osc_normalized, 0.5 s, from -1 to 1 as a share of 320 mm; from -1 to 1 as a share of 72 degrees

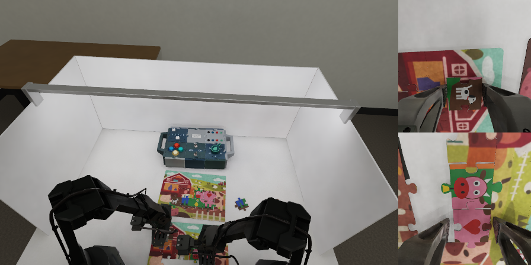R 104 -70 16, 1 0 -100, 100 -1 1, 50. L 171 106 15, 1 -1 -100, 100 -4 1, 43. Camera -102 -35 935, 68 3 -74, 7 -100 2

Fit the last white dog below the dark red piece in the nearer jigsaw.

[0.048, -0.033, 0.082, 0.000, 0.002, 0.024, -0.75, -0.006, -0.002, 0.025, 0.000, 0.002, 0.000, 0.03]
